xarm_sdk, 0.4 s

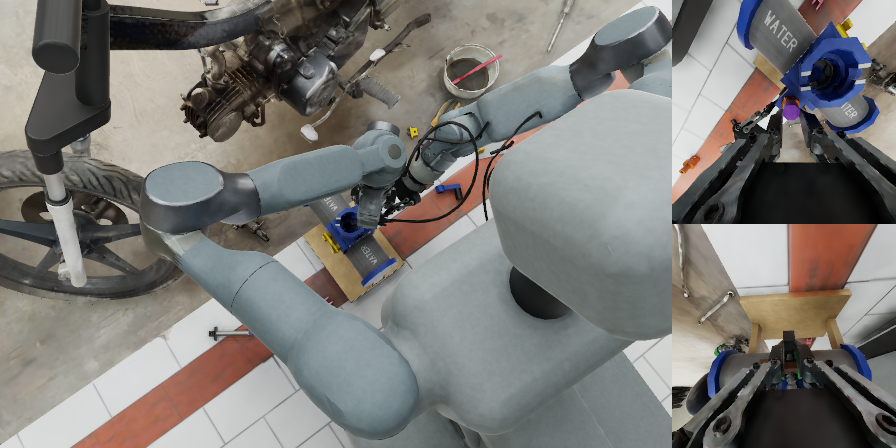R 288 -45 117, -6 65 -76, -100 -5 3, 16. L 289 -16 223, -2 -3 -100, 68 73 -3, 22. Camera 48 229 1376, 21 -13 -97, -53 -84 0
right.set_servo_cartesian([287.9, -45.3, 116.9, 177.9, 40.9, -88.3])
right.set_gripper_position(134)
left.set_servo_cartesian([289.0, -16.5, 223.4, -178.1, 0.1, 137.2])
left.set_gripper_position(183)

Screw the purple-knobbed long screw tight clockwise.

right.set_servo_cartesian([288.0, -45.1, 117.1, 178.0, 40.9, -88.3])
right.set_gripper_position(97)
left.set_servo_cartesian([288.1, -15.8, 223.4, -178.3, 0.3, 123.4])
left.set_gripper_position(293)
